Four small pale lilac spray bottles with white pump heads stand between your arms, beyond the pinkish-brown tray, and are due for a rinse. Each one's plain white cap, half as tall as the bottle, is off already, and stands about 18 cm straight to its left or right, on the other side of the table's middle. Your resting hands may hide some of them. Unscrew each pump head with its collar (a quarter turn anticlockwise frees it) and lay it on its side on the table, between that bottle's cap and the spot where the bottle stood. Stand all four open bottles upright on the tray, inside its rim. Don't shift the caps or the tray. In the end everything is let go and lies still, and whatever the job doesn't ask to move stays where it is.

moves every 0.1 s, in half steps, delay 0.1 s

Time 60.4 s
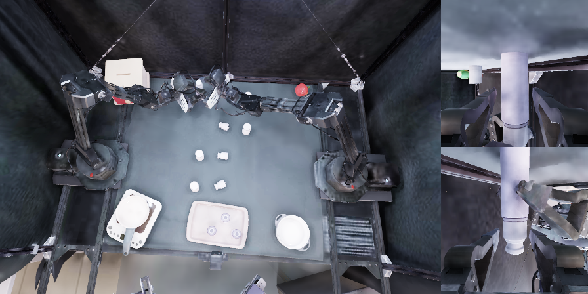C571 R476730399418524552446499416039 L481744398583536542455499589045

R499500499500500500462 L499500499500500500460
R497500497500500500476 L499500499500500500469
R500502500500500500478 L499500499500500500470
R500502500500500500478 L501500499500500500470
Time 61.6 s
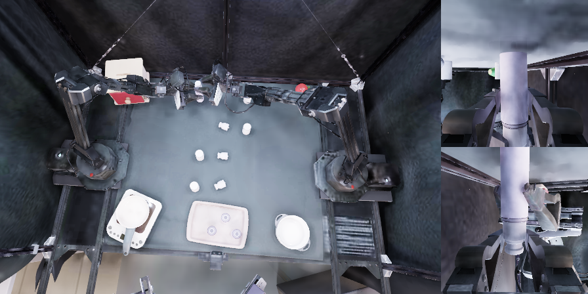C571 R475726394405524520479498402023 L481740394593536511488501599031

R500468470506452500490 L501468472504548499490
R501472469504454499490 L499474466503548500490
R503472468504456499490 L499478463503546500490
R503476462503456500490 L499482460500546500490
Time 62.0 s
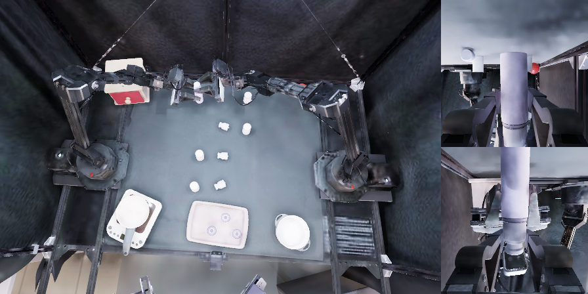C571 R475721388403524492508499400023 L480736387592536484517499598031

R503476462503456500490 L499484460500546500490
R501482466500460500490 L500486465500540500490
R503486470500464500490 L500490467500536500490
R505476485500480500490 L501494480500522500490
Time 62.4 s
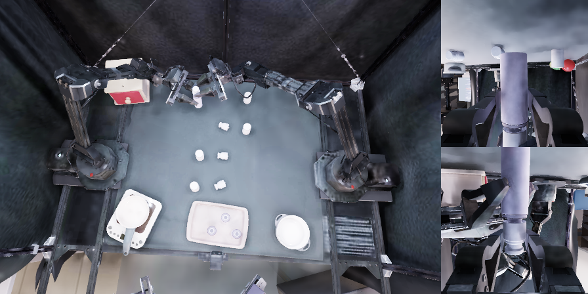C571 R474718380409523467534500406023 L479734380584536460543499590031

R504470496500492500490 L503496494499508501490
R503468506 L503500503
R504466510 L503498506
R502462509 L502500509
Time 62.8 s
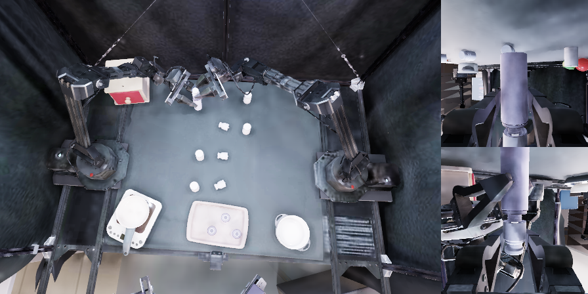C571 R474717378411524462539499408023 L479733378582536456547500588031

R502460509 L504498507
R504452510 L503498506
R503452506 L503498506
R503454506503502506490 L501498504
